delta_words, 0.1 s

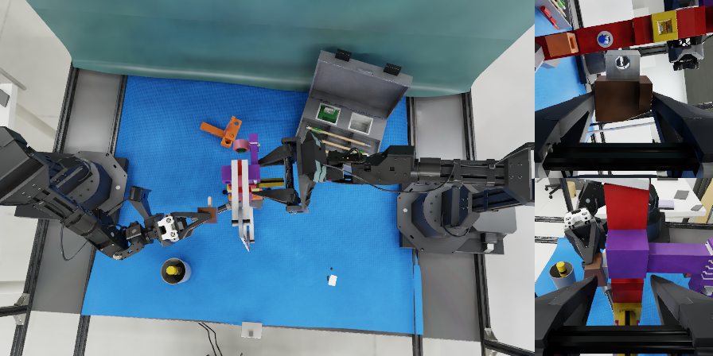R -12 751 193, -97 24 -5, -5 0 100, 49. L -125 852 131, 94 -5 33, 1 -99 -16, 48. Camera 1047, 1 97 25, 100 -1 0

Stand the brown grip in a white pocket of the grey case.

R right 21 away 3 tipright 1 open 1 L left 6 up 7 away 35 tipaway 7 tipleft 2 close 44
